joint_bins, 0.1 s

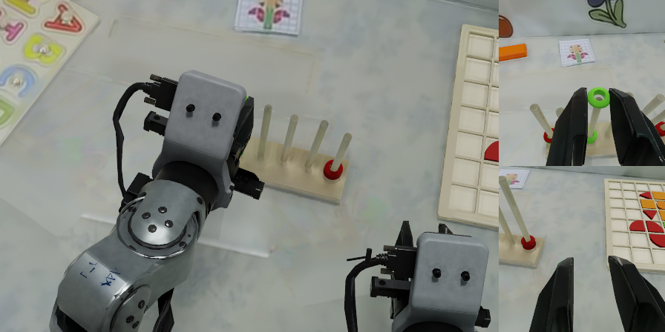R joints -15 -30 13 -33 43 42 -28, 319 -130 88, 90 11 -42, 13 -99 0, 25. L joints -39 -3 -7 -22 -8 67 17, 385 56 123, 91 -11 -41, -13 -99 -1, 17. Camera 117 -24 711, 34 9 -94, 24 -97 0

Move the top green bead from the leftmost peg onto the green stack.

128 128 128 128 128 128 128 76 128 128 128 130 128 126 128 35
